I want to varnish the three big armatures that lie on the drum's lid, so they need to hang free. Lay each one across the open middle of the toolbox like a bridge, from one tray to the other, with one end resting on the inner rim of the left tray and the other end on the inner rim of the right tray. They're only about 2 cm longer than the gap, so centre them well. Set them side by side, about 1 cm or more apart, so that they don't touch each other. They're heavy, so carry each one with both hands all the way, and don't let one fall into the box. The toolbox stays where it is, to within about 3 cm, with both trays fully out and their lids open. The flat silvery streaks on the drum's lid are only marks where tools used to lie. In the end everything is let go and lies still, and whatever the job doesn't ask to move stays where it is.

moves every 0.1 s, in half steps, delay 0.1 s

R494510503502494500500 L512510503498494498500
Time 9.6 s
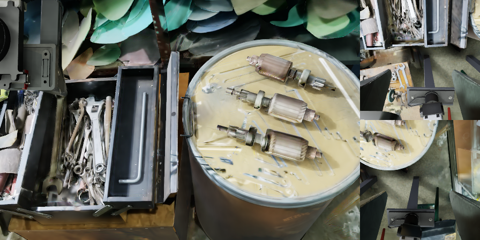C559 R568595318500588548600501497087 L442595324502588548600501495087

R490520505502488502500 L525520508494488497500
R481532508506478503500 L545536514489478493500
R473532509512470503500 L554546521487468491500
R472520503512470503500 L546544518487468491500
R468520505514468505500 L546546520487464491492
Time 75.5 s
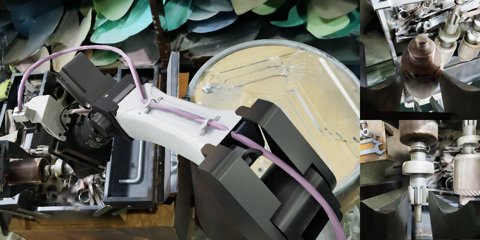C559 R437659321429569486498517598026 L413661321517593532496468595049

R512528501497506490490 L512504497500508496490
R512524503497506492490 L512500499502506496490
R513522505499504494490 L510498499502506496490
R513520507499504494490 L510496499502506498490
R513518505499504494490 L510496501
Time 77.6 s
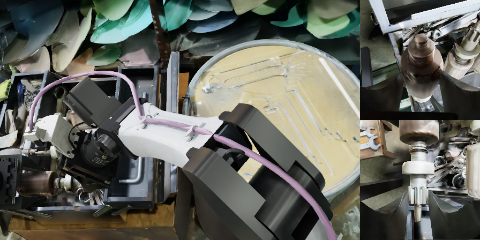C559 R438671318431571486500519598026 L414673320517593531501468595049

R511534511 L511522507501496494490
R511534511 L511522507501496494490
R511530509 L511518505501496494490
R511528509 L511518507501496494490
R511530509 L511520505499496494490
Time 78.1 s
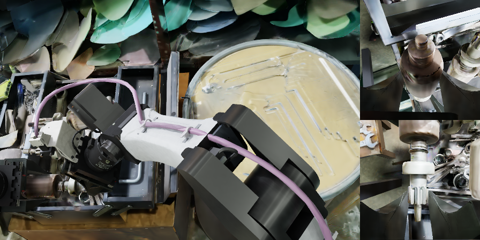C559 R438675318431571486500519598026 L414676320518593532502468595049

R511530509 L513524505499494492490
R513526507 L512522503497494492490
R513520507 L512520501495492492490
R513516505 L512520499495492492490
R513514505 L510518499495490492490
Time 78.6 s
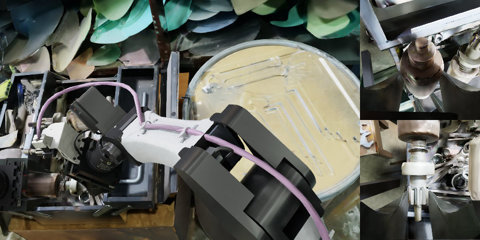C559 R438678319431571487500518598026 L414677321518593533503466594049

R513514505 L512518499493490493490
R513514505 L510518499493490493490
R510514503 L510518497493490493490
R510514501 L508518495493490495490
R508512497 L505518493491490495490
R506512495 L505516491490492497490
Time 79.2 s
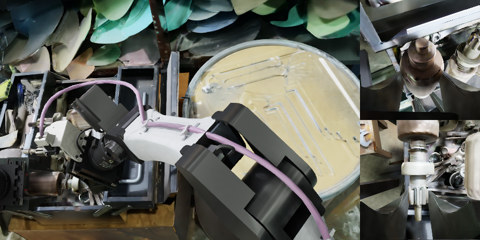C559 R439678320430571488501518598026 L415678322520591535502464593049

R506512495 L503508492492494499490
R506512495 L503508492492494499490
R502510496 L501506492492494499490
R500506498 L497504494492494499490
R500508498498498496527 L498504496492494501531
R500506498498498496527 L496504496494494501531
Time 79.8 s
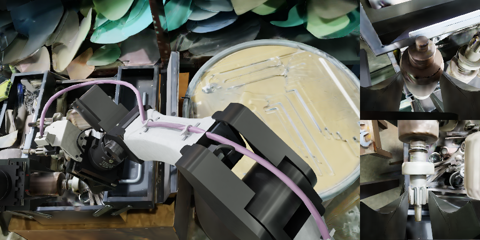C559 R439678320430571488501518598027 L416678322520591535501464593050

R498506500500500498523 L496504496494494501526
R502506504 L483504490492494505500
R504508502499502494500 L479506486491496509500
R504508502499502494500 L477508486491496509500
R502506504 L475508488493496511500
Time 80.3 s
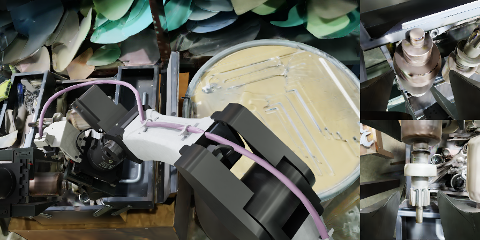C559 R438678320430570486499518598051 L418678323524590535499464593079

R503486506 L479486486493498509500
R503466508 L485464487495498507500
R501424510 L481422492501498508500
R498386516 L468382503509498513500
R492352517504506504500 L461358512514500517500
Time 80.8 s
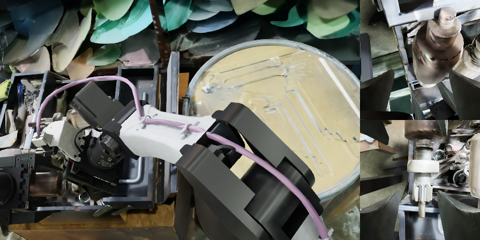C559 R440676319434573483499522598052 L421674317527593526497473596079

R484322520509506511500 L461356512516500519500
R476336522514504517500 L467402511514502517500
R464356523516502525500 L471446511511502515500
R465362511514500525500 L476454506509502511500
R470360503510500521500 L480440502507500509500
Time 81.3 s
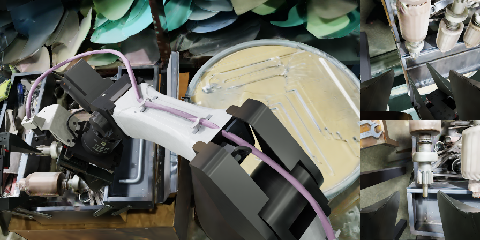C559 R443666320439578484503523597052 L418656318524593529497470595079

R468362505512500521500 L474444506509500511500
R463368510514500525500 L473456511511502515500
R466382505512500523500 L477468508509502513500
R470392503510500521500 L480474506509502511500
R470394501510500521500 L480474506509500511500
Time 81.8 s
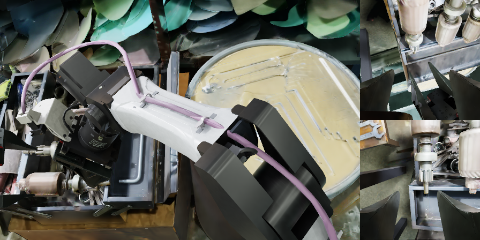C559 R443662320439578484503523597052 L418652317524593529497471596079

R468392503510498523500 L481474508509500511500
R472402501510498521500 L483478508507500509500
R482428498505498516500 L488486505505502508500
R491464493501498508500 L496496500
R495496492
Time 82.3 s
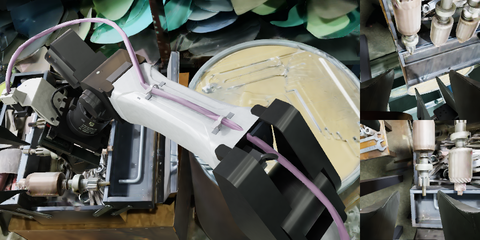C559 R440648322432573489502517598052 L416649318520592532499467594079

R499510494
R500512496
R500512496
R500512496
R500512498
R500512498
R500510498
R500510498
R500510498
R500510498
R500510498
R500510500
R500510500
R500508500
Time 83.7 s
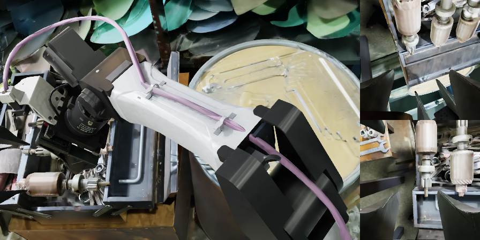C559 R439647322432572488502518598052 L416648318520593532500467594079

R500506500
hold
hold
hold
hold
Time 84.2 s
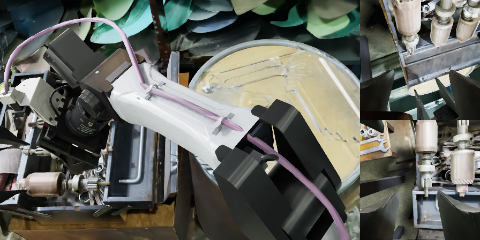C559 R439648322432572488502519598052 L416648318520593532500467594079

hold
hold
hold
hold
hold
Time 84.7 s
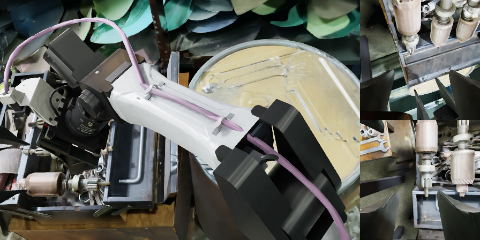C559 R439648322432572488502519598052 L416648318520593532500467594079

hold
hold
hold
hold
hold
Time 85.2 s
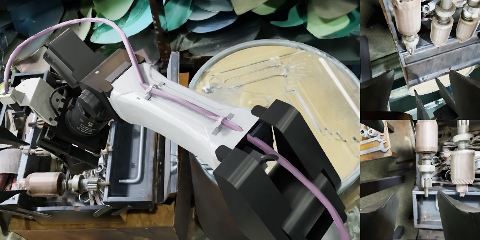C559 R439648322432572488502519598052 L416648318520593532500467594079

done
